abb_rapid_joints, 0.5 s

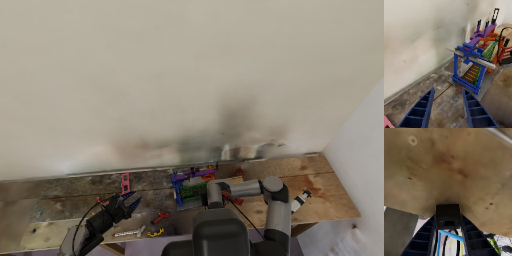R joints -81 -45 79 -113 -92 86 -29, 219 -103 18, -24 -10 -97, 41 -91 0, 33. L joints 71 77 61 -125 -11 -38 1, 329 301 270, 67 -67 -32, -71 -71 0, 40. Camera -65 41 1203, 65 -4 -76, -9 -100 -3
T_ROB_R: MoveAbsJ [-81.3,-45.4,79.4,-113.2,-92.0,86.2,-29.0], vmax, fine, tool0;
T_ROB_R: g_MoveTo 32.8;
T_ROB_L: MoveAbsJ [70.7,77.5,60.7,-125.0,-11.1,-38.2,0.6], vmax, fine, tool0;
T_ROB_L: g_MoveTo 40.0;

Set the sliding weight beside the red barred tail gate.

T_ROB_R: MoveAbsJ [-84.0,-47.2,77.0,-116.4,-94.6,88.3,-31.1], vmax, fine, tool0;
T_ROB_R: g_MoveTo 0.0;
T_ROB_L: g_MoveTo 39.5;
